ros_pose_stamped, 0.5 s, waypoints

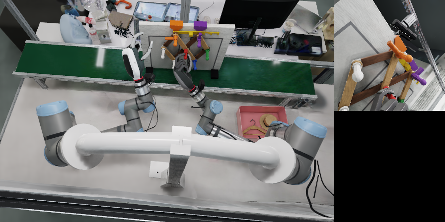R 666 -29 475, 93 -13 35, -3 90 42, 11, tips -36 116 195, -34 143 197, -24 122 123, -46 121 109, -64 115 91. L 595 181 673, 53 -64 56, 33 76 56, 51, tips 39 98 200, 35 162 201, 26 121 119, 47 120 105, 66 113 87. Camera -203 24 1623, 40 3 -92, 8 -100 0
right_pose: {position: {x: 0.6660, y: -0.0293, z: 0.4748}, orientation: {x: 0.171, y: 0.545, z: 0.136, w: 0.809}}
right_gripper: {position: 0.0106}
right_thumb: {thumb_x: -0.0364, thumb_y: 0.1162, thumb_z: 0.1947}
right_index: {index_x: -0.0344, index_y: 0.1430, index_z: 0.1969}
right_middle: {middle_x: -0.0244, middle_y: 0.1216, middle_z: 0.1232}
right_ring: {ring_x: -0.0455, ring_y: 0.1210, ring_z: 0.1088}
right_little: {little_x: -0.0639, little_y: 0.1151, little_z: 0.0905}
left_pose: {position: {x: 0.5955, y: 0.1812, z: 0.6725}, orientation: {x: 0.338, y: 0.327, z: -0.062, w: 0.880}}
left_gripper: {position: 0.0507}
left_thumb: {thumb_x: 0.0388, thumb_y: 0.0978, thumb_z: 0.1999}
left_index: {index_x: 0.0348, index_y: 0.1622, index_z: 0.2012}
left_middle: {middle_x: 0.0262, middle_y: 0.1210, middle_z: 0.1195}
left_ring: {ring_x: 0.0474, ring_y: 0.1199, ring_z: 0.1052}
left_little: {little_x: 0.0657, little_y: 0.1133, little_z: 0.0873}

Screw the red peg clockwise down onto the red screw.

right_pose: {position: {x: 0.6669, y: -0.0287, z: 0.4705}, orientation: {x: 0.414, y: 0.487, z: 0.301, w: 0.707}}
right_gripper: {position: 0.0000}
right_thumb: {thumb_x: -0.0368, thumb_y: 0.1210, thumb_z: 0.1911}
right_index: {index_x: -0.0344, index_y: 0.1431, index_z: 0.1970}
right_middle: {middle_x: -0.0243, middle_y: 0.1216, middle_z: 0.1231}
right_little: {little_x: -0.0640, little_y: 0.1150, little_z: 0.0907}
left_pose: {position: {x: 0.5954, y: 0.1812, z: 0.6725}, orientation: {x: 0.338, y: 0.327, z: -0.062, w: 0.880}}
left_gripper: {position: 0.0577}
left_thumb: {thumb_x: 0.0389, thumb_y: 0.0983, thumb_z: 0.1998}
left_index: {index_x: 0.0349, index_y: 0.1617, index_z: 0.2010}
